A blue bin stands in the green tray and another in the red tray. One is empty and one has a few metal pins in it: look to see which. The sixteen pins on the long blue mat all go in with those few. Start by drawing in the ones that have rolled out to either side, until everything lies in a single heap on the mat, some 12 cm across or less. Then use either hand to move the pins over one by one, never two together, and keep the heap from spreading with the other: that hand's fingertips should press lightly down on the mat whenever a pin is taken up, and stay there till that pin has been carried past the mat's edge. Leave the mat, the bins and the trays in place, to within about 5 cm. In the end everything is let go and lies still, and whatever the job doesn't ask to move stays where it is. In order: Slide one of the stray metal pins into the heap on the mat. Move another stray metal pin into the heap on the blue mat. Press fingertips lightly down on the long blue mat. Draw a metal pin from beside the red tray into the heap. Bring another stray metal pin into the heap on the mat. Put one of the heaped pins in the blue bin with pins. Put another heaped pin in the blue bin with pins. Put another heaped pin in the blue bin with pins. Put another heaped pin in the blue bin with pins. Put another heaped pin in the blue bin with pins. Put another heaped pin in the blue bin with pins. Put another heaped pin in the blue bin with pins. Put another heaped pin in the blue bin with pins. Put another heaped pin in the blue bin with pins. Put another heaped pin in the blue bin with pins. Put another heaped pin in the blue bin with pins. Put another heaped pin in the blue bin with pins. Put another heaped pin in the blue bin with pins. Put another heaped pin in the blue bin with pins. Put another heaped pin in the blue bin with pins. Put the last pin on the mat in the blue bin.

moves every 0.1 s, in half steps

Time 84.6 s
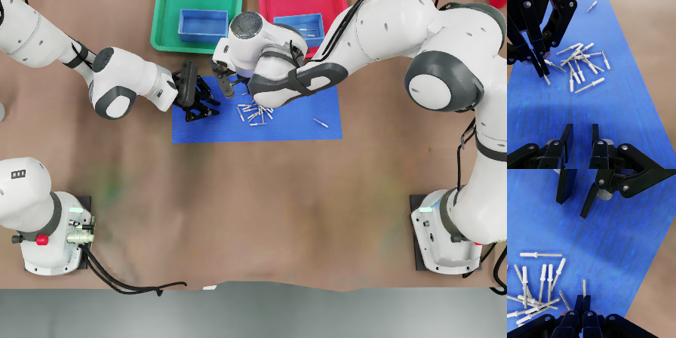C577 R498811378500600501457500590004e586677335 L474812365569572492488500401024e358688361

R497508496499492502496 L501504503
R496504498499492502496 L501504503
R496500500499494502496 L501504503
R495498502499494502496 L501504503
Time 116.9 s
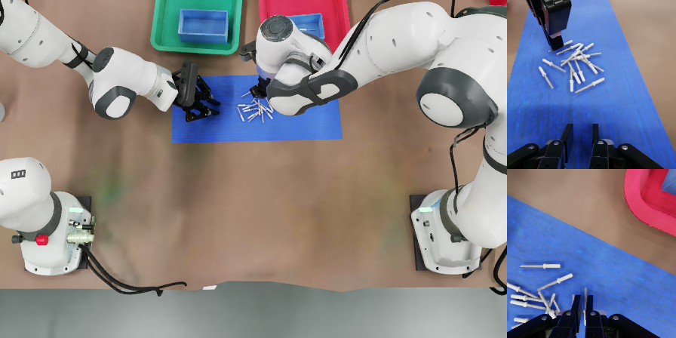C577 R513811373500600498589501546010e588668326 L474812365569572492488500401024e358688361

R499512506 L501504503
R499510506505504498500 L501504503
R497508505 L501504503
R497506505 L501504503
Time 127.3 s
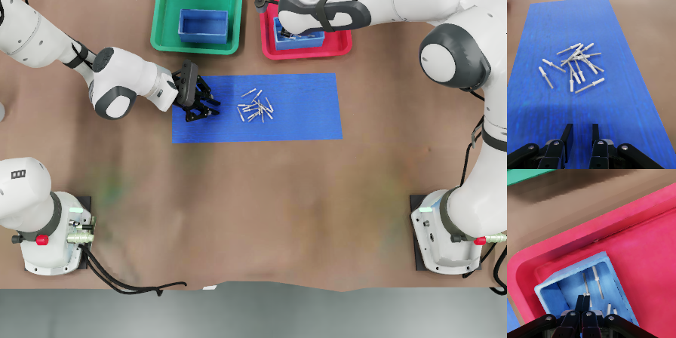C577 R528805420500600497532502595002e598680345 L474812365569572492488500401024e358688361

R494514515507500499497 L501504503
R495512513 L501504503
R494510511 L501504503
R496506507 L501504503
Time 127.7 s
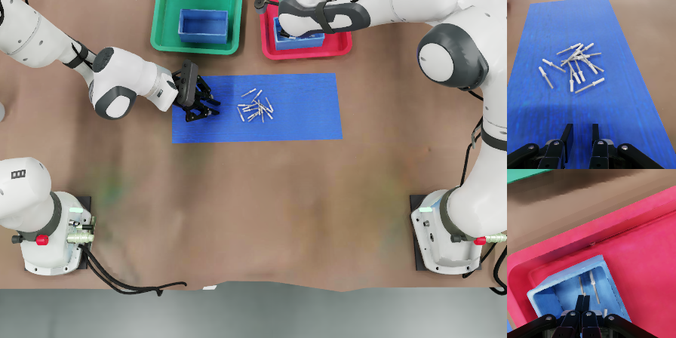C577 R527807422500600499531501595002e597681346 L474812365569572492488500401024e358688361

R497502505 L501504503
L501504503
L501504503
L501504503
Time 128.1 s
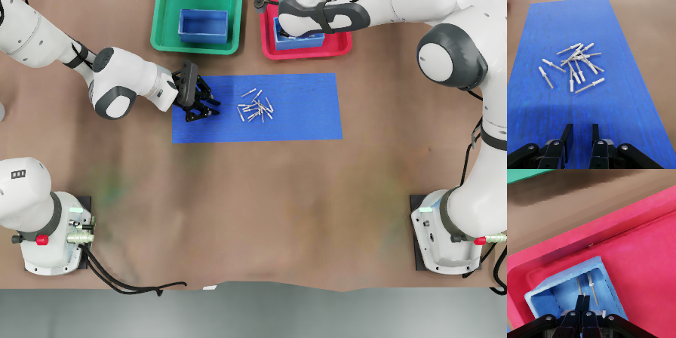C577 R527807422500600500532500595002e597682346 L474812365569572492488500401024e358688361

L501504503
L501504503
L501504503
L501504503
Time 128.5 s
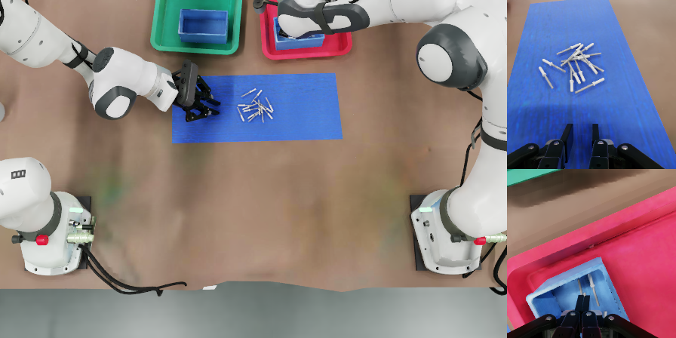C577 R527807422500600500532500595002e597682346 L474812365569572492488500401024e358688361

L501504503
L501504503
L501504503
L501504503
L501504503
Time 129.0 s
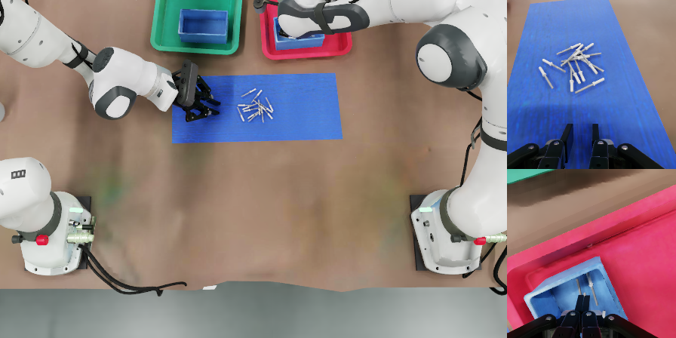C577 R527807422500600500532500595002e597682346 L474812365569572492488500401024e358688361

R500498500500498500514 L501504503
R500498500500498500507 L501504503
R501498498500498500506 L501504503
L501504503
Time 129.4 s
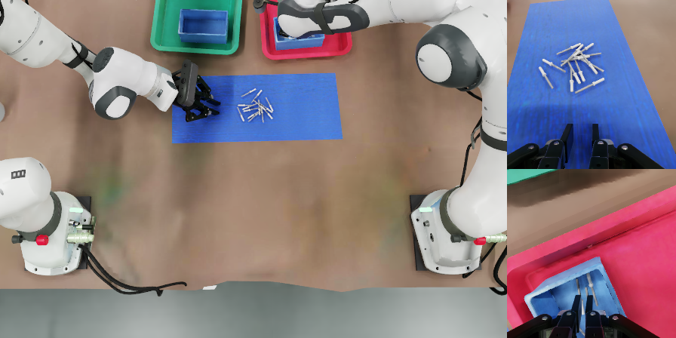C577 R527807422500600500532499595009e597681346 L474812365569572492488500401024e358688361

L501504503
L501504503
L501504503
L501504503
L501504503
L501504503
L501504503
R501486498 L501504503
R502472496 L501504503
R503438495499510502500 L501504503
R505406491499520502500 L501504503
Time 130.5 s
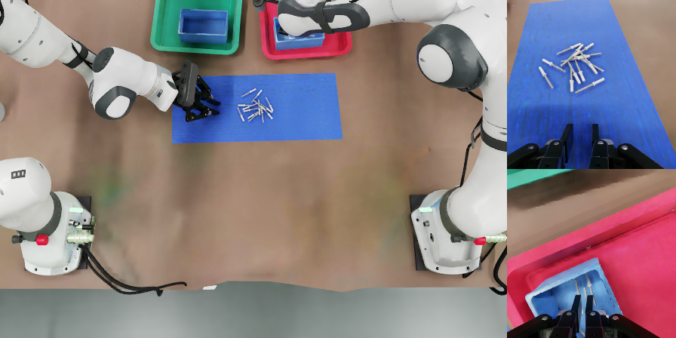C577 R526804423500600502533498594009e597680345 L474812365569572492488500401024e358688361

R500390459497534501500 L501504503
R494386424496544500500 L501504503
R488420390494544499500 L501504503
R486456373494542499500 L501504503
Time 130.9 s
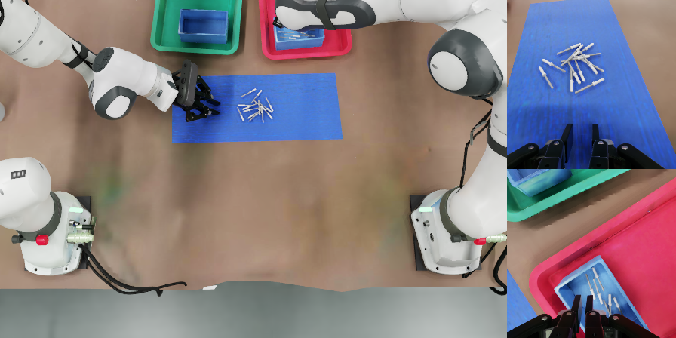C577 R523790418499600503549498587009e598672338 L474812365569572492488500401024e358688361

R488484370492538498500 L501504503
R489502375494538499500 L501504503
R487508383496538500500 L501504503
R486510389497538501500 L501504503
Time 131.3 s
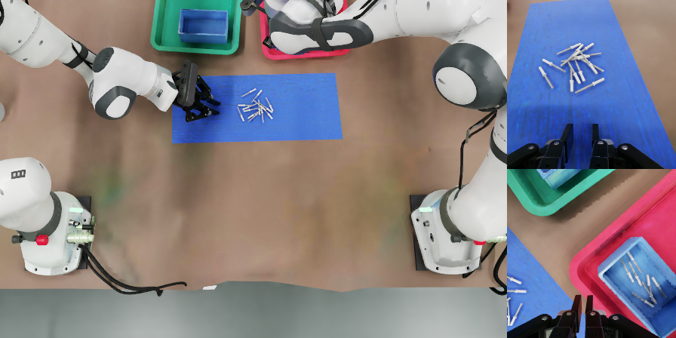C577 R519791402501600501562499579009e596667332 L474812365569572492488500401024e358688361

R485508391497538501500 L501504503
R485508391499538502500 L501504503
R487506395499538502500 L501504503
R487508395499538502500 L501504503
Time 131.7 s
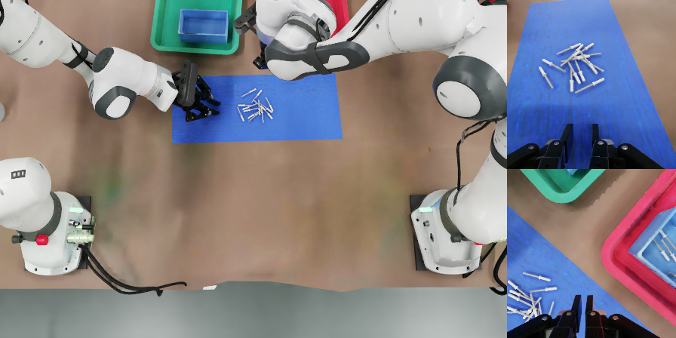C577 R514794388501600501573499568009e594665327 L474812365569572492488500401024e358688361

R489510396497538501500 L501504503
R490512398497538501500 L501504503
R494532416497540501500 L501504503
R501544436499542502500 L501504503
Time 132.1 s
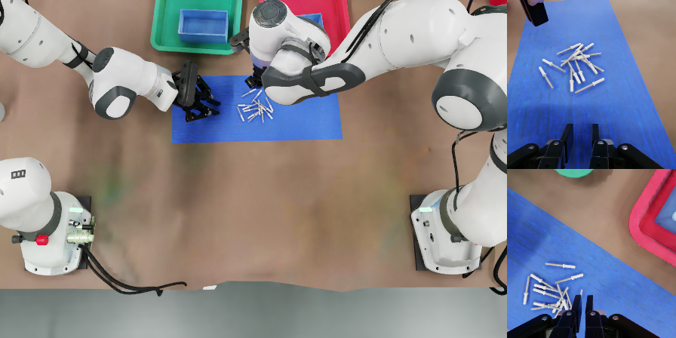C577 R510798375500600501583499555009e592663323 L474812365569572492488500401024e358688361

R506550456500538500500 L501504503
R508552473497530501500 L501504503
R506550485497520501500 L501504503
R505538491497514501500 L501504503
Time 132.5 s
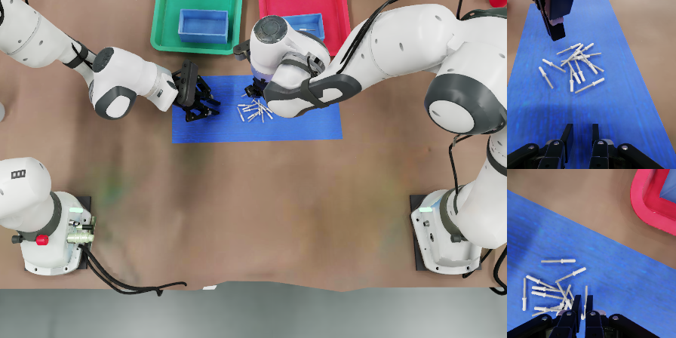C577 R510804371500600501589500545009e589665323 L474812365569572492488500401024e358688361

R504534493498510499500 L501504503
R504530493498508499500 L501504503
R501526494498506499500 L501504503
R500520496500506500500 L501504503
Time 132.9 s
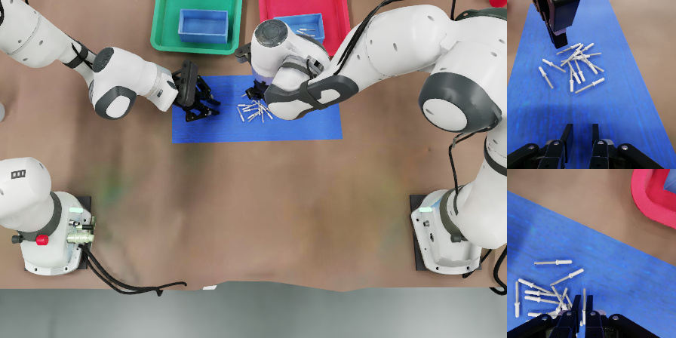C577 R511808371500600500590500544009e588666324 L474812365569572492488500401024e358688361

R500518496 L501504503
R500516496 L501504503
R500516496 L501504503
R502516496 L501504503
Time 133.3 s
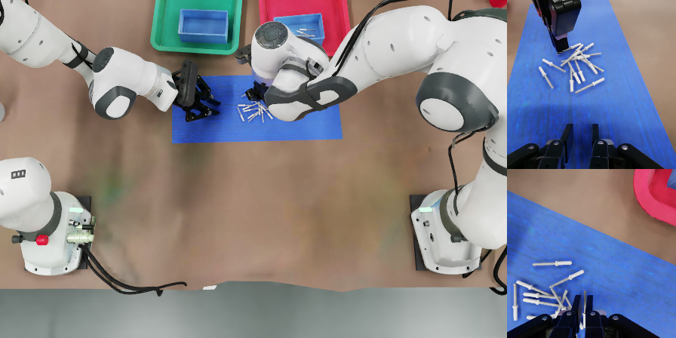C577 R510810371500600500590500543009e587667324 L474812365569572492488500401024e358688361

R502516496 L501504503
R502516496 L501504503
R501516498 L501504503
R501514498 L501504503
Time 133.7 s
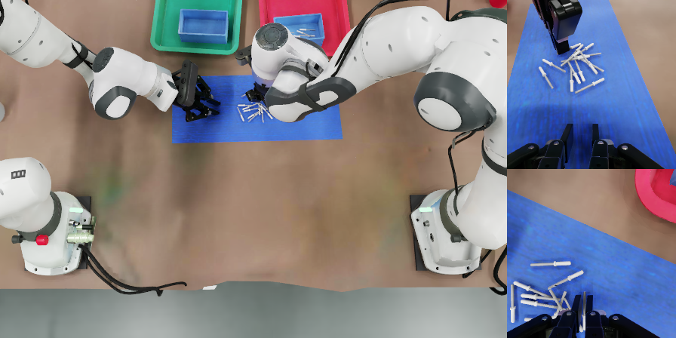C577 R511811370500600500590500543009e587668325 L474812365569572492488500401024e358688361

R501512498 L501504503
R501510498 L501504503
R501508498 L501504503
R501506498 L501504503
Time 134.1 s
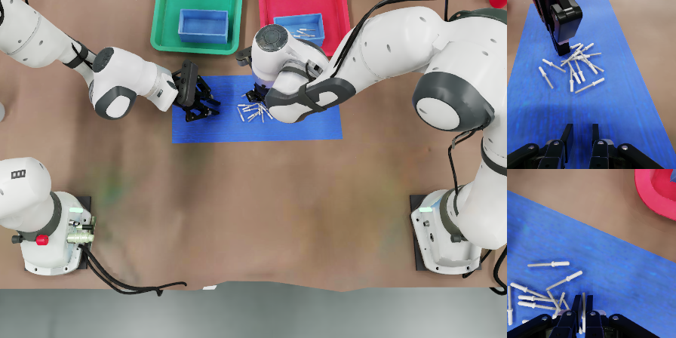C577 R511812370500600500591500542009e587668325 L474812365569572492488500401024e358688361

L501504503
L501504503
L501504503
L501504503
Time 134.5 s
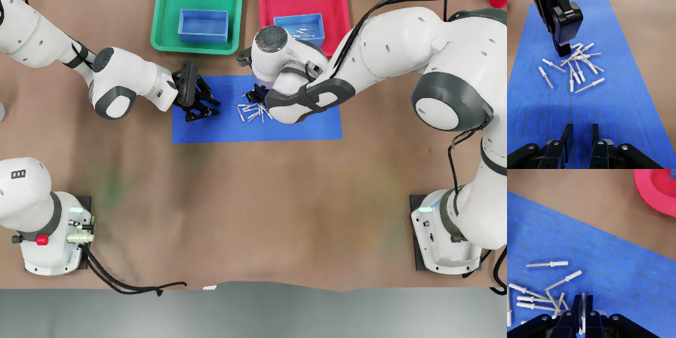C577 R511812370500600500591500541009e586668325 L474812365569572492488500401024e358688361

L501504503
L501504503
L501504503
L501504503
L501504503
R499500502 L501504503
R499502502 L501504503
R499502502500500500490 L501504503
R500502500500500500490 L501504503
R500502500500500500493 L501504503
R498504499 L501504503
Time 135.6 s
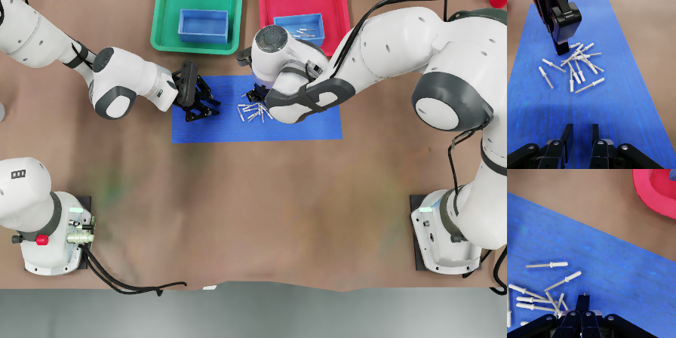C577 R511812370500600501591500541002e586668325 L474812365569572492488500401024e358688361

L501504503
L501504503
L501504503
L501504503
L501504503
L501504503
R502488496 L501504503
R506474494 L501504503
R507458495 L501504503
R508442493 L501504503
R510416494498516499498 L501504503
R515396494496532498498 L501504503
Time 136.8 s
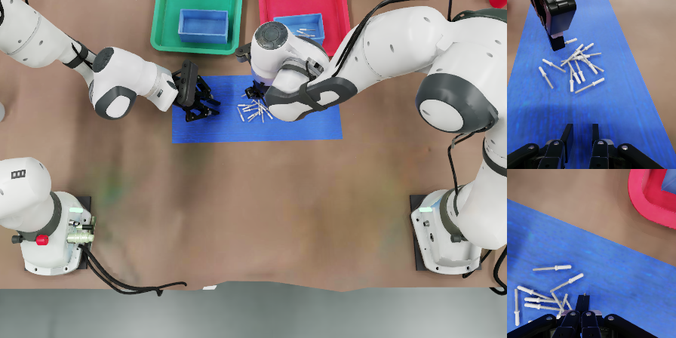C577 R510807372499600502592500538002e588666324 L474812365569572492488500401024e358688361

R526396510496546498498 L501504503
R536402527494554499498 L501504503
R549426548494558499498 L501504503
R555448562494558499498 L501504503
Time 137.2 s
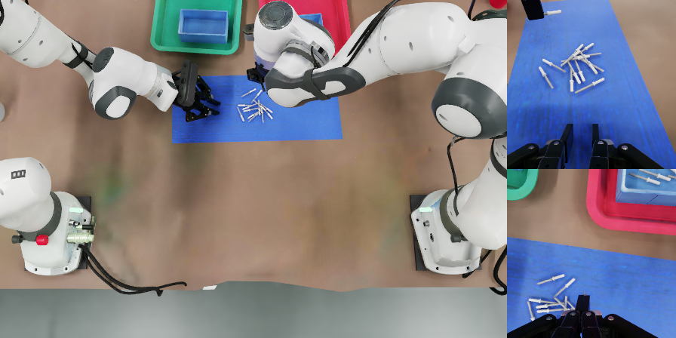C577 R513796378499600503599500514002e592662320 L474812365569572492488500401024e358688361

R556466572494560499498 L501504503
R553474573494560499498 L501504503
R549476573493560501498 L501504503
R544478573493558501498 L501504503
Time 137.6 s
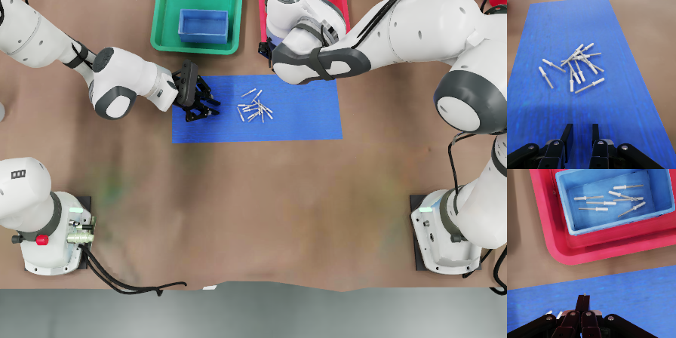C577 R520792391500600504599500484002e594661322 L474812365569572492488500401024e358688361

R542480573493558501498 L501504503
R539484574490560501498 L501504503
R538488576490560501498 L501504503
R537490578492560502498 L499504502
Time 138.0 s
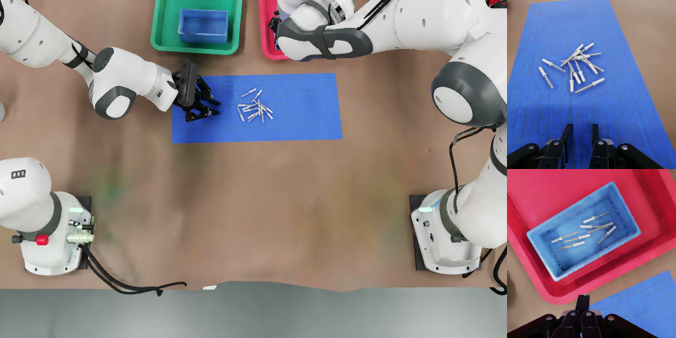C577 R527790404501600504590501456002e594663325 L474812365569572492488500401024e358688361

R537496578492560502498 L501504503
R535500577492560502498 L501504503
R533512573492558502498 L501504503
R531524572492558502498 L501504503
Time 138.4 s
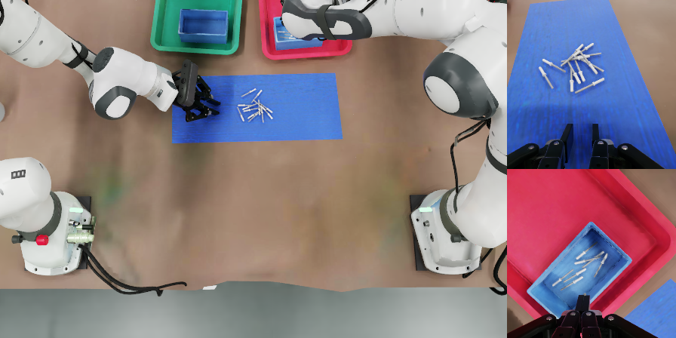C577 R533791417501600504573502432002e594666329 L474812365569572492488500401024e358688361

R520522547491542504498 L501504503
R508538527491538504498 L501504503
R501546510491536504498 L499504502
R498548504491536504498 L501504503
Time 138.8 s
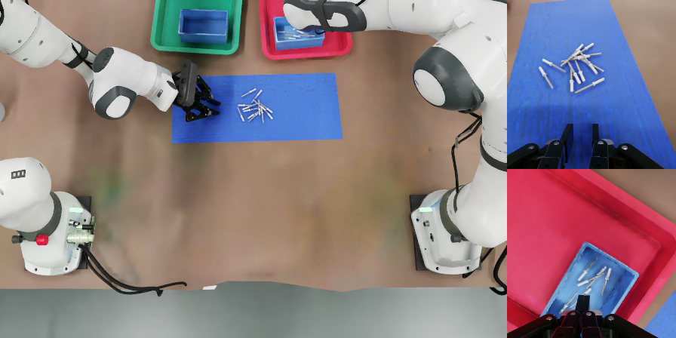C577 R536796422502600502558501419002e592671333 L474812365569572492488500401024e358688361

R495538502494528503498 L499504502
R495532502495518504498 L499504502
R493526501495510504498 L499504502
R492522498495506504498 L501504503
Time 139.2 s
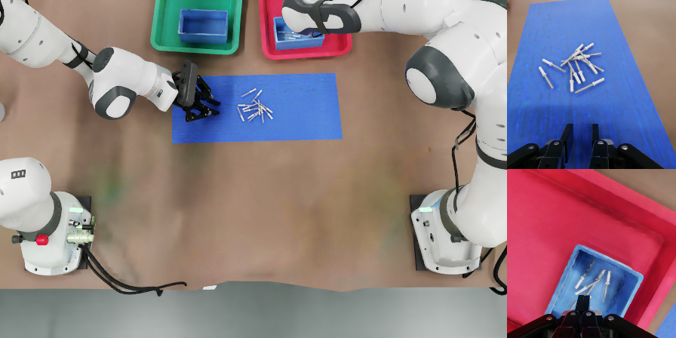C577 R536802422502600501551500414002e590674336 L474812365569572492488500401024e358688361

R492518498495506504498 L501504503
R492516498497506505498 L501504503
R492512498497504505498 L501504503
R493512496497504505498 L499504502
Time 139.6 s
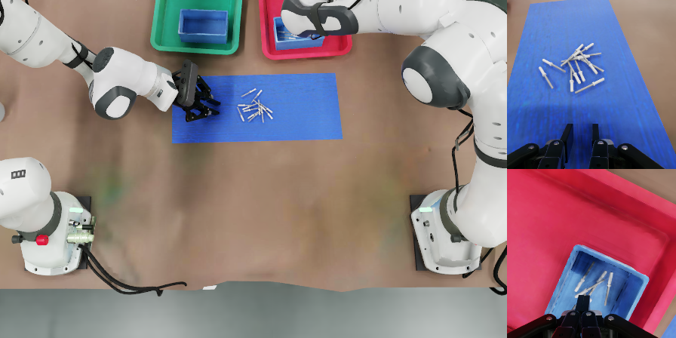C577 R536805423502600501550500414002e589676336 L474812365569572492488500401024e358688361

R495514497495504504498 L501504503
R495510497495504504498 L499504502
R495506497495502504498 L501504503
R495502497497502505498 L499504502
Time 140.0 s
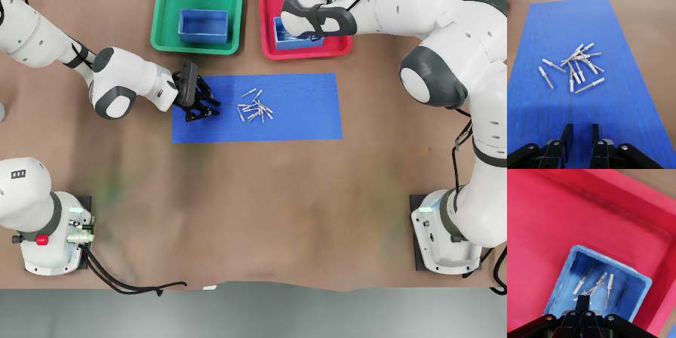C577 R536807423502600501550500413002e589677337 L474812365569572492488500401024e358688361

R495498497497502505498 L499504502
R495496497497502505498 L501504503
R496496495495502504498 L499504502
R496496495495502504498 L499504502
R496496495495502504498 L501504503
R497498494495502504498 L499504502
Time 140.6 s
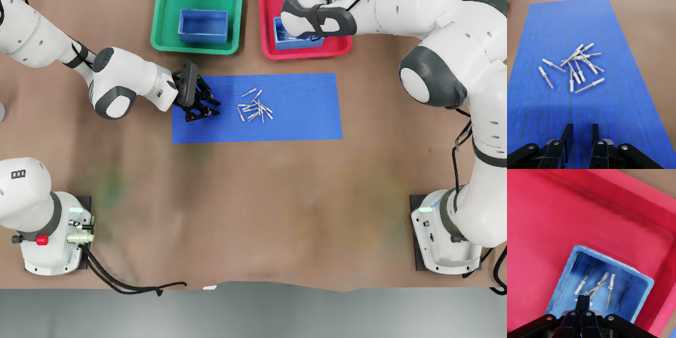C577 R536807423502600501550500413002e589677337 L474812365569572492488500401024e358688361

R497498494495502504498 L499504502
R498498495 L501504503
R498498495 L499504502
R498498495 L499504502
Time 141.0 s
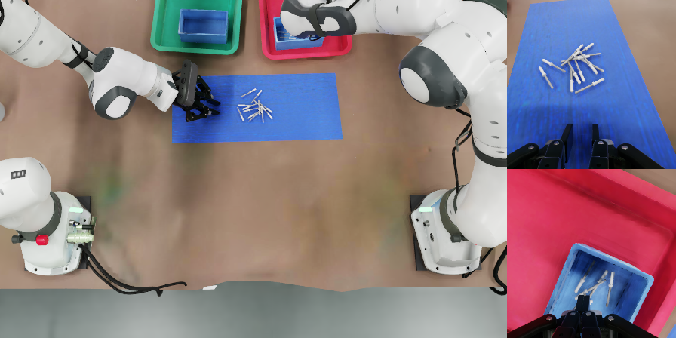C577 R535807423501600501549500413002e589677337 L474812365569572492488500401024e358688361

R500498496 L499504502
R502498496 L501504503
R502498496 L499504502
R504498497 L499504502
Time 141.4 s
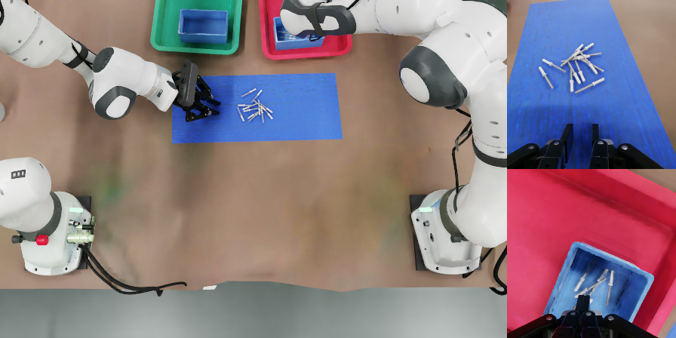C577 R535807422500600500549500413002e589677337 L474812365569572492488500401024e358688361

R502498496 L499504502
R501498498 L499504502
L499504502
L499504502
L499504502
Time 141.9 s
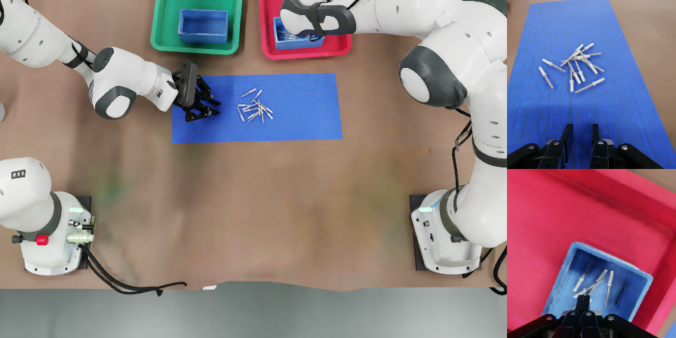C577 R535807422500600500549500413002e589677337 L474812365569572492488500401024e358688361

R500496500500500500514 L499504502
R500498500500500500514 L499504502
R500498500500500500513 L499504502
L499504502
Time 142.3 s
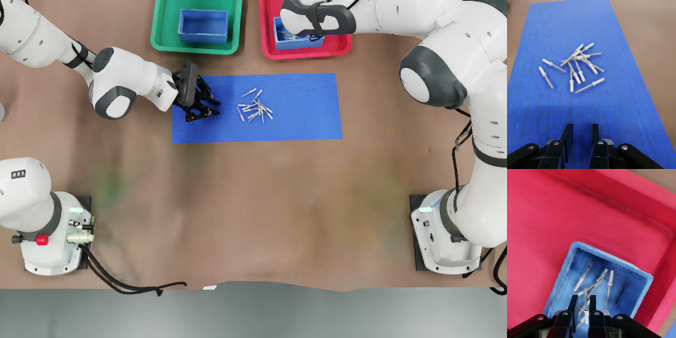C577 R535807422500600500549500413016e589677337 L474812365569572492488500401024e358688361

L499504502
L501504503
L499504502
L499504502
L499504502
L499504502
L499504502
R503484499 L499504502
R504468497 L499504502
R503432495 L499504502
R505400491 L499504502
